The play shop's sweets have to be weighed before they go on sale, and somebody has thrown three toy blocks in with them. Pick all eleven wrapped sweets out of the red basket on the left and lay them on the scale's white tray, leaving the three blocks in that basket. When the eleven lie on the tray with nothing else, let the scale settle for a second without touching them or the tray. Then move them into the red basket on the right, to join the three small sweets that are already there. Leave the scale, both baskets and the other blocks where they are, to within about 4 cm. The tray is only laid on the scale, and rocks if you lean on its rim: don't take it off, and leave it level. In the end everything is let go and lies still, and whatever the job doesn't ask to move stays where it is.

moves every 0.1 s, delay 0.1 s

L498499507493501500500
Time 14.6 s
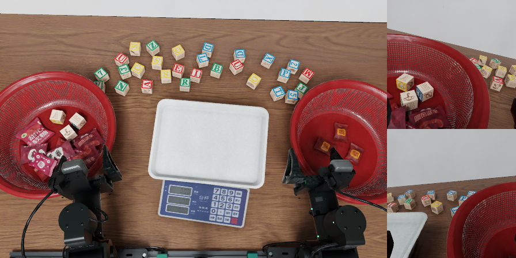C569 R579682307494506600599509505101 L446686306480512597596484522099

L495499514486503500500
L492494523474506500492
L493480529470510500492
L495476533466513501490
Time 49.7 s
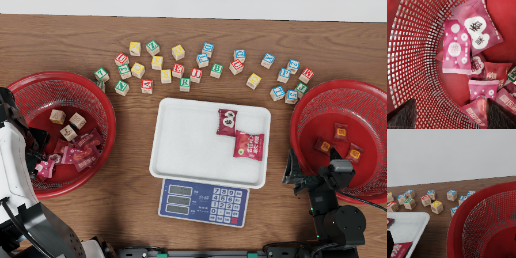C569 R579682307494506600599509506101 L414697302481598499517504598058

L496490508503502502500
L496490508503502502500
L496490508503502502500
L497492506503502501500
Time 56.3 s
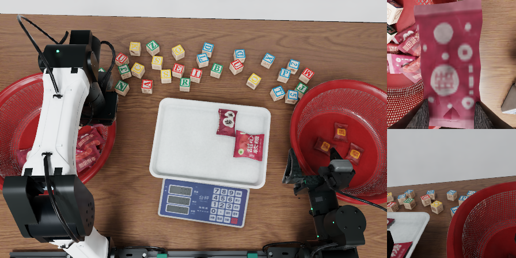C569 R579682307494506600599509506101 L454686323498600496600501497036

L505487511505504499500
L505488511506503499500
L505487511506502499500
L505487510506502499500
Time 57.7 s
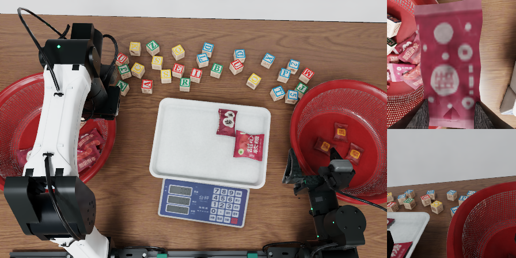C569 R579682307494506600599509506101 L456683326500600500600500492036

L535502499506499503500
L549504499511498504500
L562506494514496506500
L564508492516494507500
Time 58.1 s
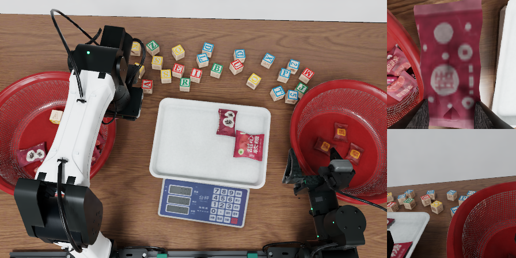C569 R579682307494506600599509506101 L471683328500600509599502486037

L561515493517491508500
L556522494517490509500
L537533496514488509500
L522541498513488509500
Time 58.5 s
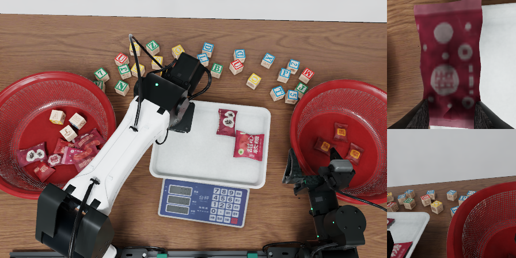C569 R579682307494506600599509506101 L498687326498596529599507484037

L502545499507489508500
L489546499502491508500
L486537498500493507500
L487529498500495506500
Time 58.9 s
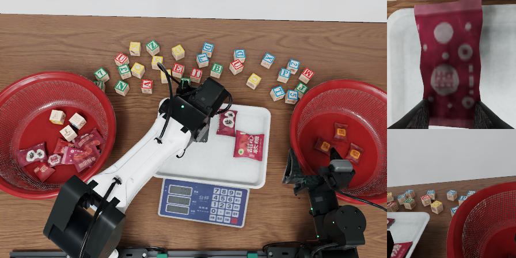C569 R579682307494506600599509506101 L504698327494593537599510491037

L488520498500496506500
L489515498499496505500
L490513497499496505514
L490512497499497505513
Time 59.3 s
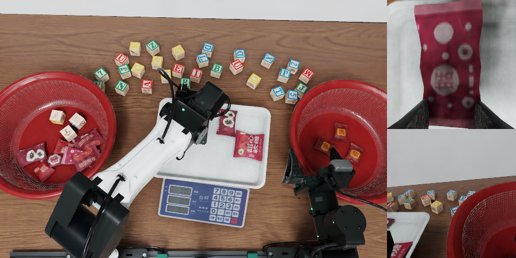C569 R579682307494506600599509506101 L503701327492593537599511493039

L490512497499497505508
L490512497499497505500
L492511498499498504500
L494507499500498503500
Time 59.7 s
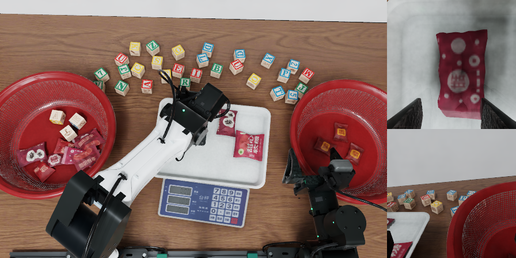C569 R579682307494506600599509506101 L502703326489593536599514494048

L497502500
hold
hold
L502493497
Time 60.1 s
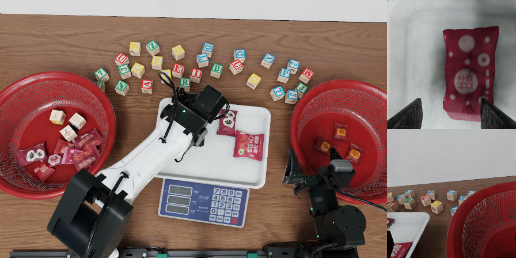C569 R579682307494506600599509506101 L500704326487592536599516496048

L503486494
L500466491499503499500
L497445491500504498500
L474444498501509495500
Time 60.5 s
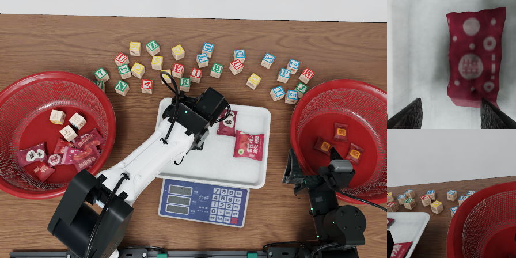C569 R579682307494506600599509506101 L499702322483593531598520494048

L452454502500514493500
L429474499494519496505
L423493491489525499505
L428501488486531499505
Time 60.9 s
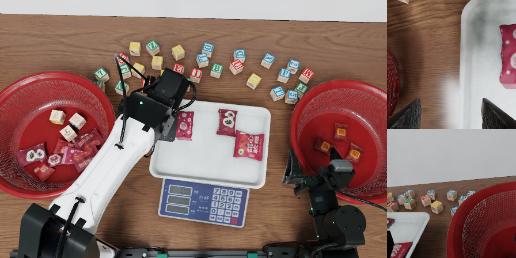C569 R579682307494506600599509506101 L480690324488594532598517489051

L431501487486535498500
L433498489488537497500
L433497491489538496500
L433497495490538496505
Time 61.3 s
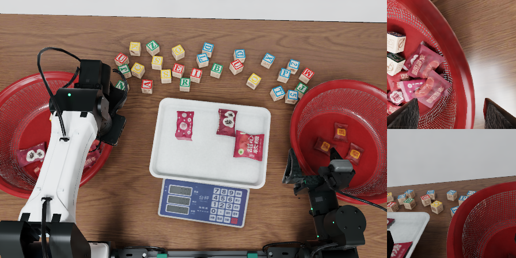C569 R579682307494506600599509506101 L452692319491598517593514466054

L432496502492537496505
L433496504494535496505
L433497504495533496500
L443498505497528496500
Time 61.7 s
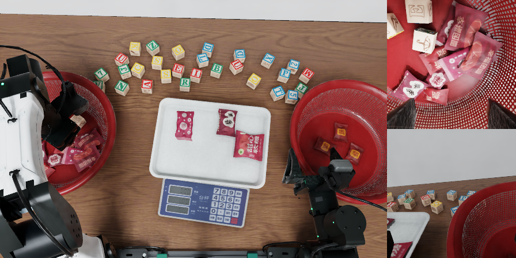C569 R579682307494506600599509506101 L426694317496600503581505442059

L451498505499523496500
L468496505501518497500
L478494505502513498500
L490493504503509498500
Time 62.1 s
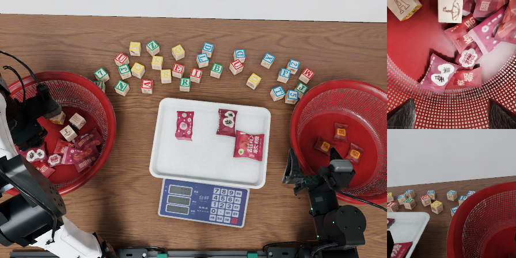C569 R579682307494506600599509506101 L410696317499600498570500428060

L495492504503506498500
L498492503503504498500
L499492504503502498500
L499492503503501498500
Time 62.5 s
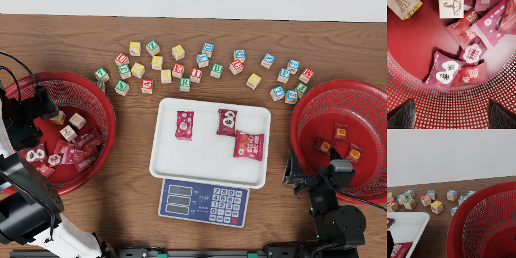C569 R579682307494506600599509506101 L408696317499600499565500424060

L498492503503501498500
L499494503502501498500
L501497503
L503499503
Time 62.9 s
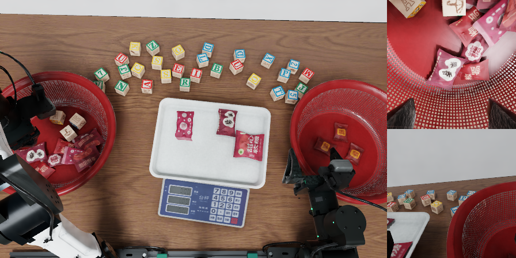C569 R579682307494506600599509506101 L407694318499600500565501424060

L503500501
L502500501
hold
hold
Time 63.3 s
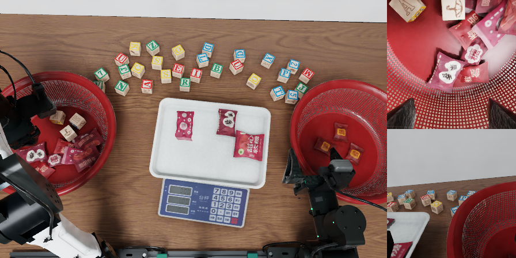C569 R579682307494506600599509506101 L408694318500600500565500424060

hold
L496506498500502501500
L492512496499504502500
L482530489496513507500
L473548481492522511500
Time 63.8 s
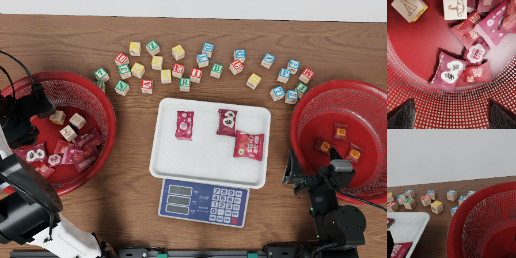C569 R579682307494506600599509506101 L407695319499600502562502422060

L470559474488528513500
L469560471486530514500
L477554474487524511500
L485547476488517507500
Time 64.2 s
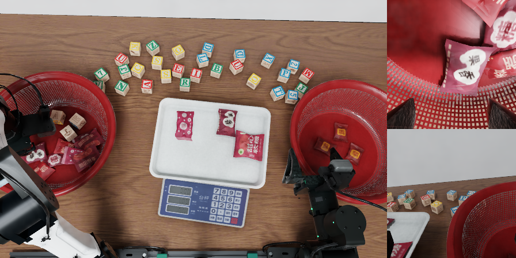C569 R579682307494506600599509506101 L398712316487599501542506409060

L491533482491510504500
L494524485493505503500
L496518487495502502500
L498517488496501501500
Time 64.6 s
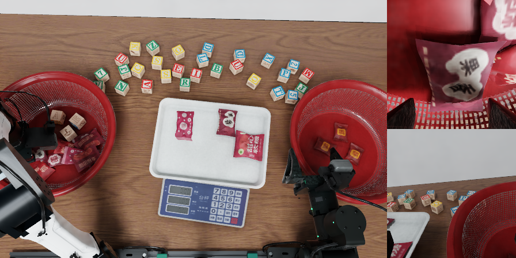C569 R579682307494506600599509506101 L395722314483599497531502405060

L500516488495500500500
L501516488495500499500
L502513489495500499500
L501510490496500500500
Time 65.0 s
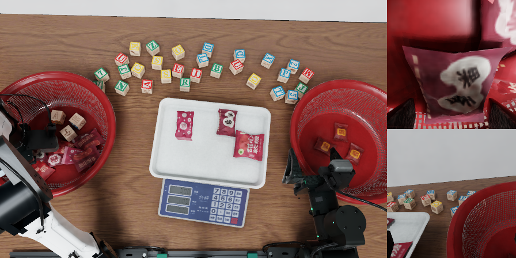C569 R579682307494506600599509506101 L394725313485599495530500405060

L501507491497500500494
L500506491497500500494
L500506491497499500487
L500506491497499501487
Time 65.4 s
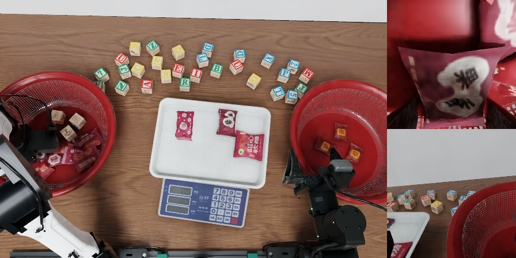C569 R579682307494506600599509506101 L394726313485599495530500405053

L500506491497499501487
L501506491497499500487
L502506491497499500487
L502506490497499500487
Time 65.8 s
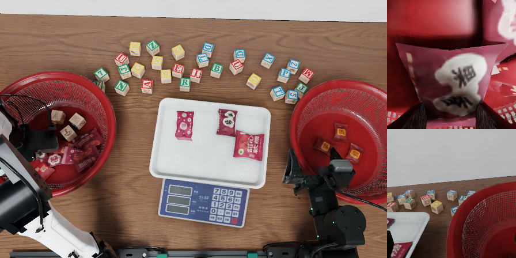C569 R579682307494506600599509506101 L394726313484599495530500405039

L502506490497499500487
L502506490497499500487
L502506490496499500494
L502506490496499500494
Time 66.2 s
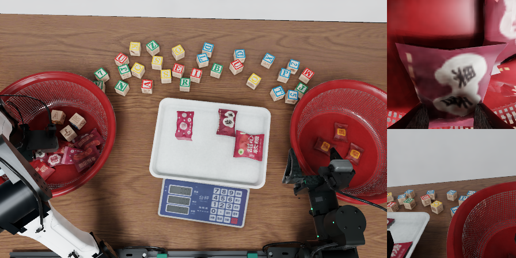C569 R579682307494506600599509506101 L394726313484599496530501405037

L502506490497499500494
L502506491497499500504
L502506490496499500500
L502506490496499500500
L502506490497499500500
L502506490497499500500
L502506490496499500500
L502506490496499500500
L498496494499499502508
L493486499501499505500
L490470502505499509500
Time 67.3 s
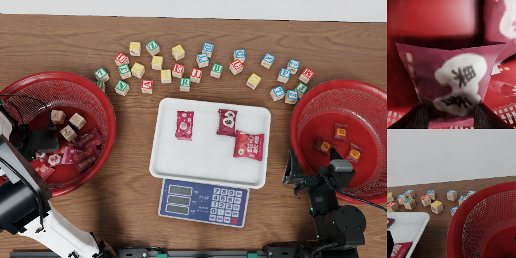C569 R579682307494506600599509506101 L394726313484599496530501405037

L488455505509499512500
L497431508509492510500
L508417509508486505500
L522412517509475502500
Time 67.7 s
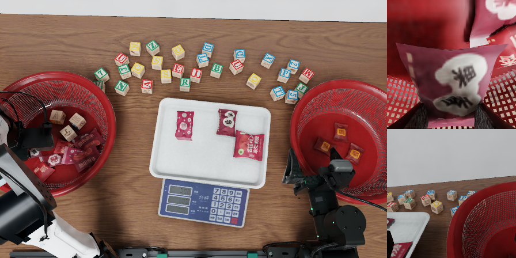C569 R579682307494506600599509506101 L394715311481598496533503406038

L533411526512467502500
L553427528513458501500
L565443527514452500500
L577461525514448497500
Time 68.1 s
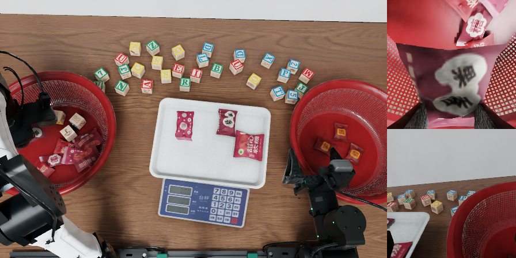C569 R579682307494506600599509506101 L407693315485598491558501419038

L583471524515445495500
L586476523515446494500
L587476521515447494500
L577476517513454494500
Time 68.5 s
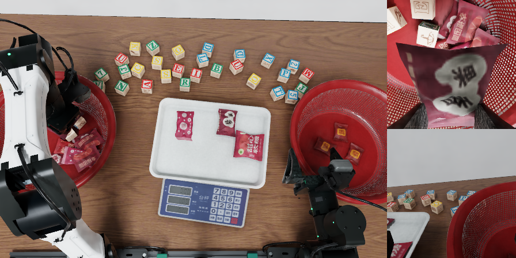C569 R579682307494506600599509506101 L433689321492599491588503452038

L567476514511461494500
L547478511510471495500
L534480509509479497500
L520482505507486498500
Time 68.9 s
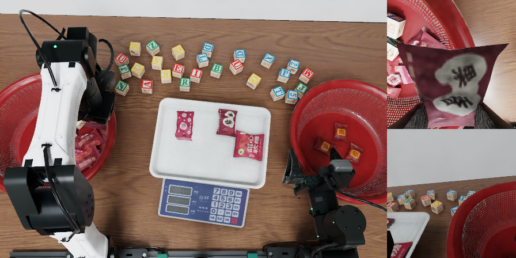C569 R579682307494506600599509506101 L452687325497600494599502483038

L512482505507492498500
L508482504507495498500
L507483504507497499500
L506483504506498499500
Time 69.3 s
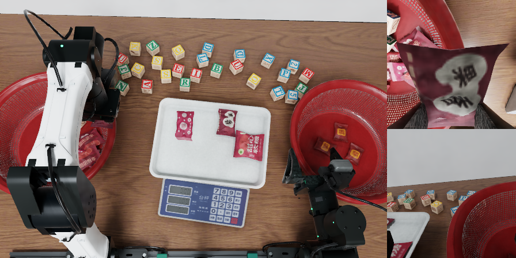C569 R579682307494506600599509506101 L455687325498600495600502492038

L506483504507499499508
L506485502506500499500
L504489501504500499500
L502495502
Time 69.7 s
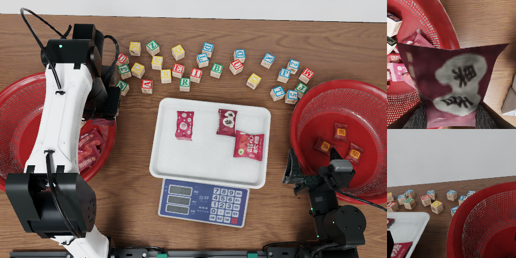C569 R579682307494506600599509506101 L456683326499600500600501493039

hold
hold
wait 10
L507502500
L515503500
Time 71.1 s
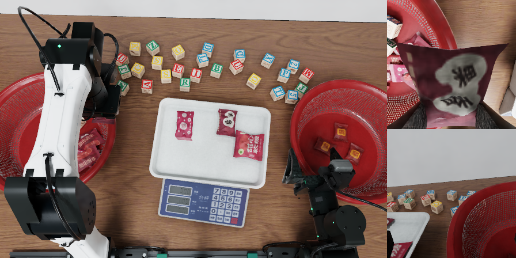C569 R579682307494506600599509506101 L456682327499600501600501493040

L536505501497501500500
L552506502496500500500
L567508503494499500500
L573508503494497501500
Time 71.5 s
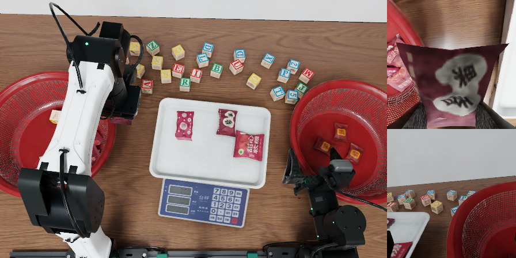C569 R579682307494506600599509506101 L469683327499600498599501488040

L575509504496495500500
L576509504497495499500
L573514503498494498500
L572520503498495497500
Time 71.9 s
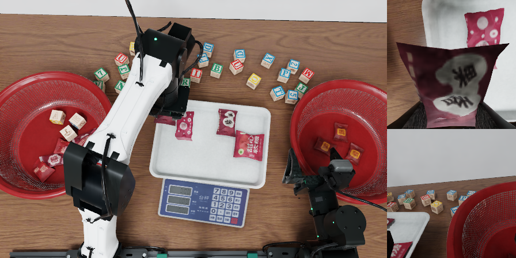C569 R579682307494506600599509506101 L496686328499600493599500485040

L556531502495495499500
L542539502493495501500
L522541502493495502500
L509539502494496503500
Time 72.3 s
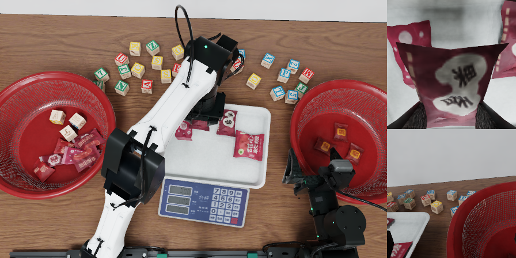C569 R579682307494506600599509506101 L514695327499599487599499486040

L503528502497497502500
L499523499498498502500
L497518498498498502500
L497513498498498502500
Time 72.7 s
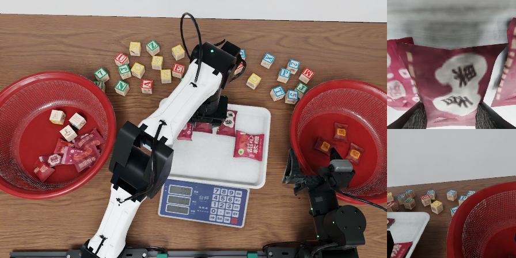C569 R579682307494506600599509506101 L516702328498599485599500488040

L497509498498499501514
L497509499498499501513
L498509499498499501508
L498509498
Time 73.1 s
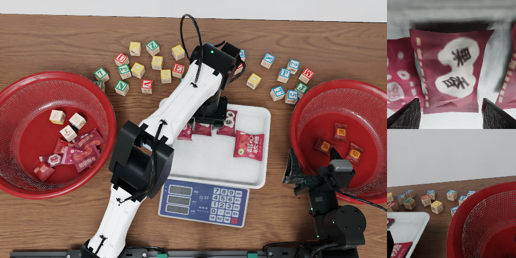C569 R579682307494506600599509506101 L516703328498599485599500488051

L498508498
L498506498
L499503500
hold
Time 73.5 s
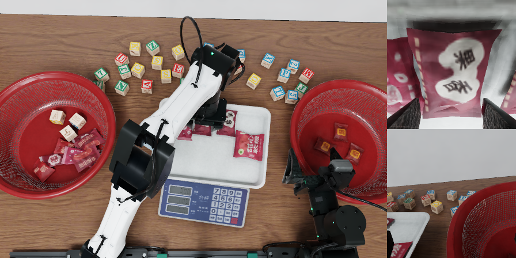C569 R579682307494506600599509506101 L516705328497599483599501489051

hold
hold
L500492500
L500484500
L490467500504502498500
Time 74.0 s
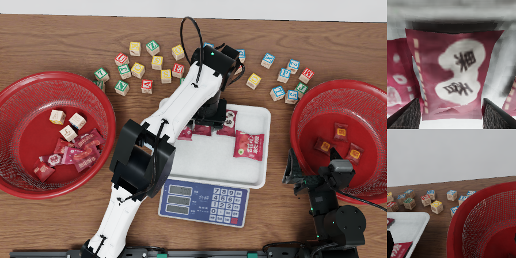C569 R579682307494506600599509506101 L516705327497598482599501489051

L480451498507504496500
L455451492507508497505
L433452486506512498505
L420467483506515498507
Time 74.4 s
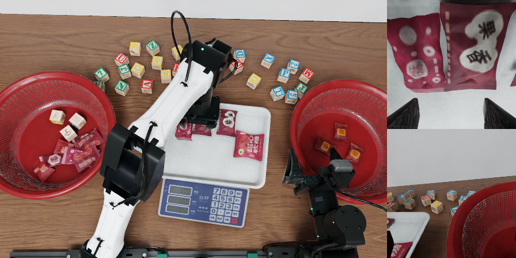C569 R579682307494506600599509506101 L508697325498598483599500487054

L417482484507519499505
L417490483508522499507
L417490481509524500505
L417490480509525500507
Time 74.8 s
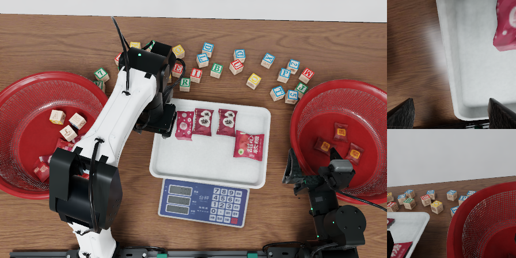C569 R579682307494506600599509506101 L481693318500599486597497476062

L418490480509526500505
L418492482508527500507
L419494483507527501505
L421497486507527501506
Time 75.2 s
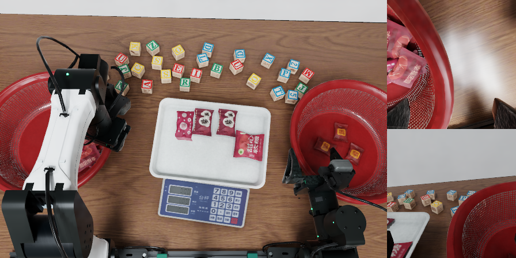C569 R579682307494506600599509506101 L454693312502600493592496462069

L423498489506526501500
L435498492505523502500
L446499495504521502500
L463500499503517502500
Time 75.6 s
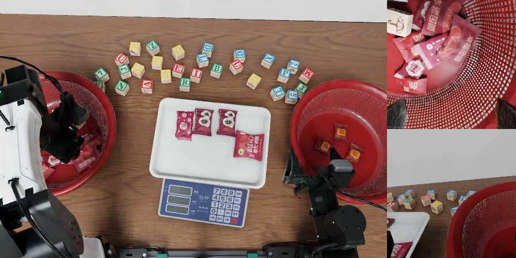C569 R579682307494506600599509506101 L430695309502600498585497448073

L472498502503513502500
L484493504503510502500
L489490505503507502500
L493490506504505503500
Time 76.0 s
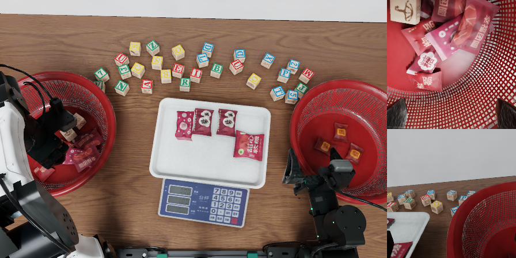C569 R579682307494506600599509506101 L423697307503600497579496439073

L493490505503503503500
L494490505503502503500
L494490504503501503500
L495492503503501502500
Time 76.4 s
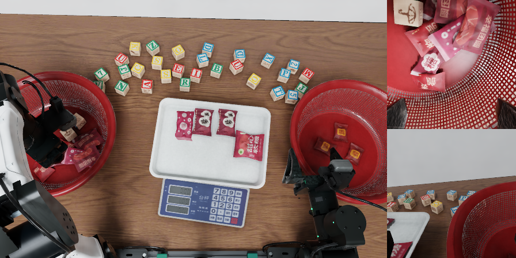C569 R579682307494506600599509506101 L422696308502600498578497437073

L496494501
L497495501
L499496501
L499496500
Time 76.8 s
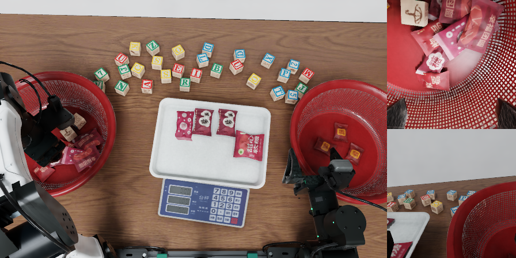C569 R579682307494506600599509506101 L421695309501600500577499437073

L500497500
L500497500
L500498500
hold
hold
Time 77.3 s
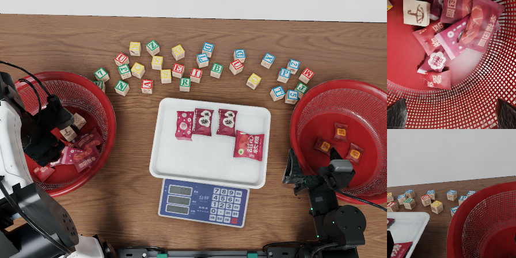C569 R579682307494506600599509506101 L421694309501600500577500436073

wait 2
L496506498499500501505
L492513496498500502505
L481531491493499504500
L474549483487499506500
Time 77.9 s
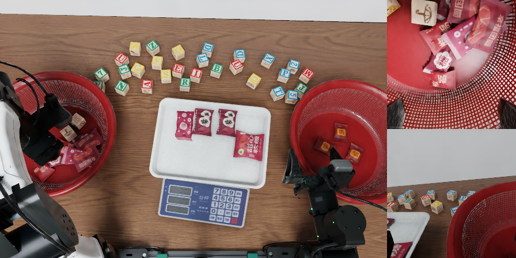C569 R579682307494506600599509506101 L419695310498600503578503437077

L472564477482499506500
L474571474480499506500
L483564475483500504500
L491556476487501502500
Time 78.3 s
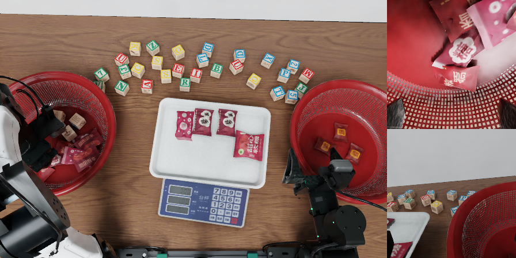C569 R579682307494506600599509506101 L408711308489599494579505439077

L498542479490501500500
L503533482492501498500
L505527485493501497500
L506526486493501496500
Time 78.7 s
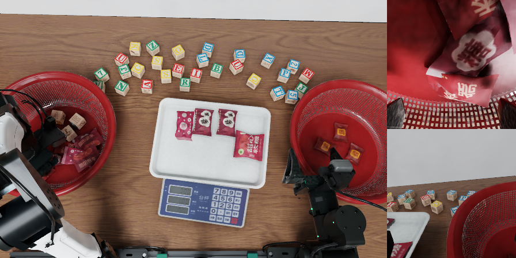C569 R579682307494506600599509506101 L405720305485598489579505439077

L508526486493501495500
L510525487493500494500
L510522487493500494500
L510519488494500494500
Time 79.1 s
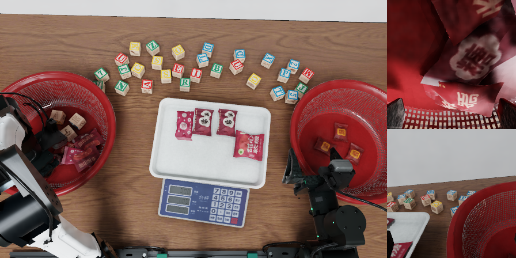C569 R579682307494506600599509506101 L405723304486598488579503438077

L509517489494500495494
L509515489495500495494
L509515489495500495487
L509515489495500496487
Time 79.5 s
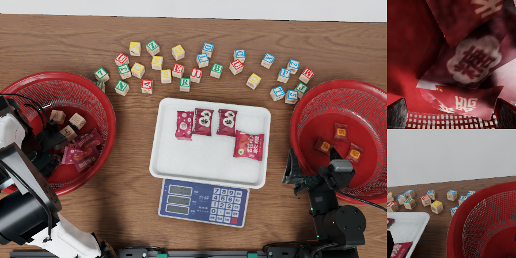C569 R579682307494506600599509506101 L405724304487598487579502438071

L509513490495501496487
L506508494497501497487
L506508494497500497487
L506508494498500497487
